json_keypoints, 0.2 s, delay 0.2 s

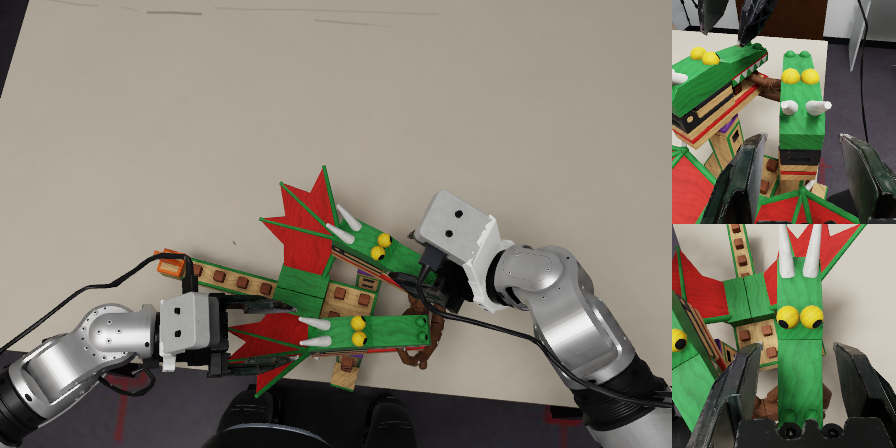R 275 -88 268, 28 65 -70, 92 -40 0, 44. L 185 29 257, 15 -95 -27, -99 -16 0, 44. Camera 99 -30 919, 30 3 -95, 9 -100 0
{"right": {"points": [241.2, -166.4, 352.4, 245.7, -75.2, 268.3, 304.0, -100.5, 268.0]}, "left": {"points": [167.5, 142.9, 289.5, 153.8, 23.8, 257.0, 217.2, 33.8, 256.8]}}

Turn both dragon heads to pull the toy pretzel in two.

{"right": {"points": [249.3, -157.2, 340.0, 252.3, -65.4, 256.4, 311.0, -90.8, 255.1]}, "left": {"points": [168.9, 130.0, 283.9, 154.8, 10.6, 252.8, 218.3, 20.6, 252.1]}}
